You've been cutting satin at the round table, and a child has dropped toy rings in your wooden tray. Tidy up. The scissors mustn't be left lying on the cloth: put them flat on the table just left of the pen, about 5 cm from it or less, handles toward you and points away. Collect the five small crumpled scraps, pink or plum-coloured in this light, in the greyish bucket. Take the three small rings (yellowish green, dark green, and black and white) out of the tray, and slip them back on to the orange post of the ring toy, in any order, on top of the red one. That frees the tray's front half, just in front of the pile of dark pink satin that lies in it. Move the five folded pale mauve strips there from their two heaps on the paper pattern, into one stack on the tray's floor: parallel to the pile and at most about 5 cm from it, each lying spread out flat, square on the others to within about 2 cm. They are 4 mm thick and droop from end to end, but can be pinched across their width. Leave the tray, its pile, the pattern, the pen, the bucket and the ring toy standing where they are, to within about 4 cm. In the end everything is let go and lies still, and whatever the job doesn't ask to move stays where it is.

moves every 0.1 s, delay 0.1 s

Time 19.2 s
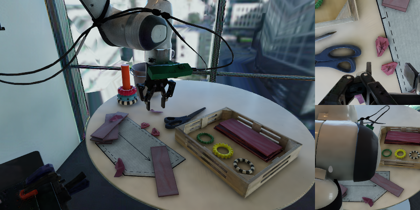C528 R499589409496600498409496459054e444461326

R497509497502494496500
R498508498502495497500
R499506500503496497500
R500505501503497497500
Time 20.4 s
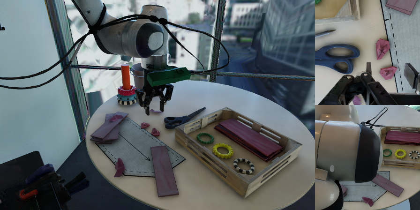C528 R498593408499600500412500453054e445461325

R500497500
R500498500
R501498499
R501498499
R500498499
hold
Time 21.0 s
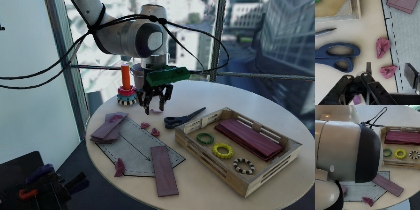C528 R498592409500600501412500453054e445461325

hold
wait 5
R501506496
R501512492
R501527491499499501500
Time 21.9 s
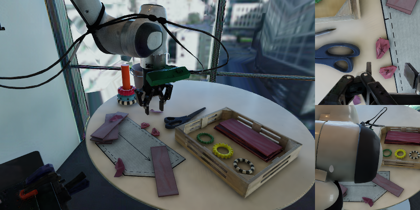C528 R497592408500600500412500453054e445461324

R502538493
R503537497
R502539503
R502537506501499500500
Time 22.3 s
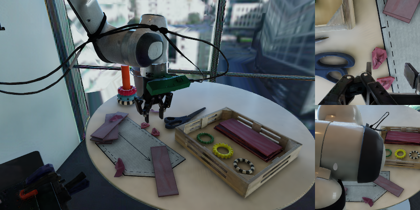C528 R498600404499600499413499451054e447463325

R502534507
R503530508
R504526508
R505519508
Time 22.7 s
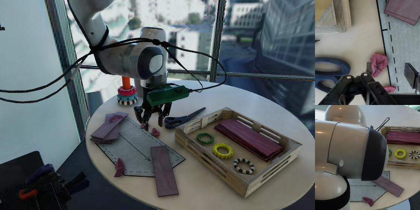C528 R497608403499600499413498450054e450467327

R506517508
R507516509
R507517509
R507518509
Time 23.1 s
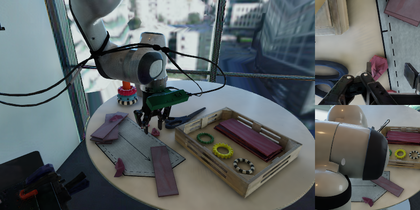C528 R496610403499600499413498450054e451468327

R507519509
R507517509
R507514510
R507512510
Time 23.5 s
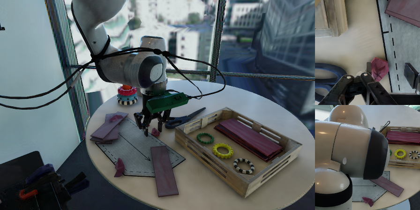C528 R496613403499600499413498450054e452469328

R507510510
R507509509
R507509509
R505508507
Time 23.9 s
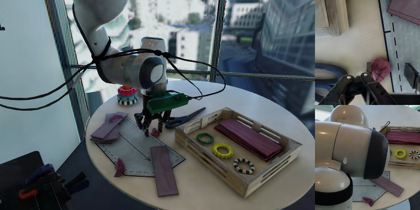C528 R497614404499600499413499450054e453470329

R504507505500500500460
R502504503500500500460
R501504501500500500460
R499506499500500501461
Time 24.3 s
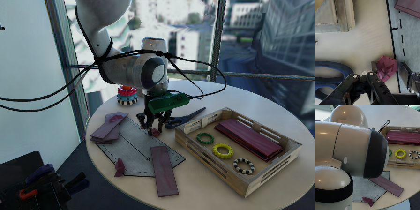C528 R498614406500600500413500451032e453471330

R499506498500500501469
R499506497500500501469
R499506497500500501469
R499506497
R499506497
R499506497
R499506497
R499506497
R499506497
R499506497
R499506497
R499506497
R499506497
R499506497
R499506497
R499496498
R499486498
R498466503501502500490
R498447508503503499490
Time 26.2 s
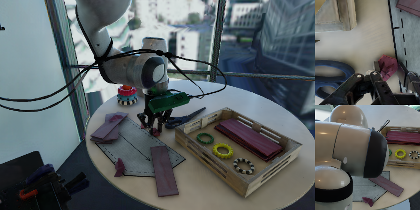C528 R499613407501600501413501451032e452470330

R495431520504505498490
R492422528505506497490
R488425537505507497490
R486432544505508498490
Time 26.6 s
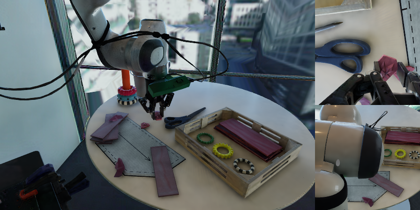C528 R500595418505599509411509456032e447465329

R486447543503507499490
R487459540503507500490
R489468537502506500490
R491477525501505501490
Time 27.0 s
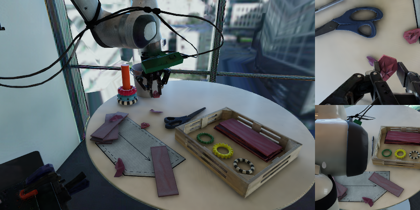C528 R498582433510598515408515463032e442462332

R493480526501504501490
R494482529502505501490
R495481535502505501490
R496485528501504501490
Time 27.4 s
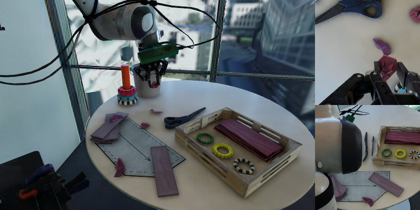C528 R496577443512598519407517468032e441463335

R496486531501504501490
R497486534502504500490
R497485539502505500490
R498487530501504500490
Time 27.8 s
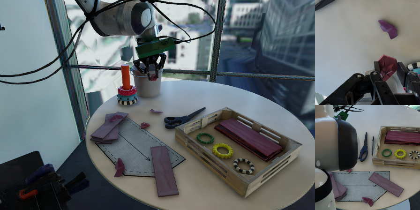C528 R495573454513596523406519472032e441466339

R498487532501504499490
R500487534501504499490
R500486539502504499490
R500488531501503499490
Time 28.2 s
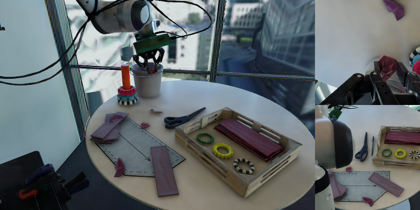C528 R494570466516595526405522477032e441469345

R500488533501504499490
R501488535501504499490
R501486541502505499490
R501488533502504500490
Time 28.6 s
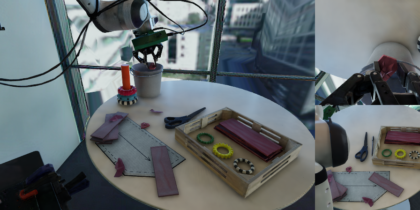C528 R493567477518594530405524481032e440474351

R501489535502504500490
R502489537502504499490
R503489540502505499490
R502490544503505499490
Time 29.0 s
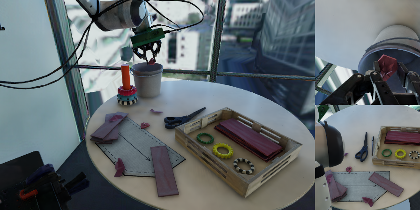C528 R492565488520592533404526486032e439481357

R502491544503505499490
R504493538503504499490
R505495532502503500490
R506497526
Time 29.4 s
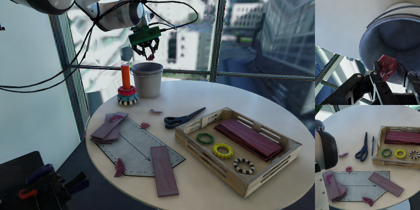C528 R490565501522590537404528490032e437490365

R507497521500503500490
R507496518
R507495512
R506497508
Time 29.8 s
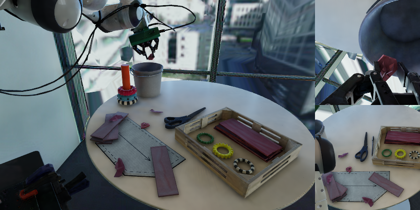C528 R490566507523590537404528492031e435498370

R506498505
R507500503
R506501502499501501490
R506501502
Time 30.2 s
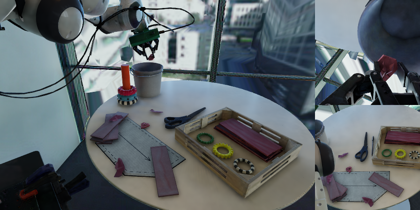C528 R490568510524590537404528493031e434503372

R505499500
R505496499
R505494497
R505492496e501498499
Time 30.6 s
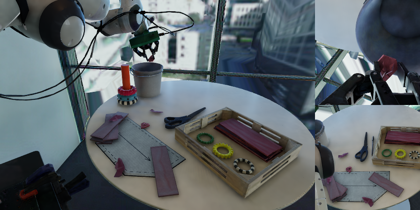C528 R490569511524589538404528494031e433506373

R505492495
R505492494
R503493495
R501496497
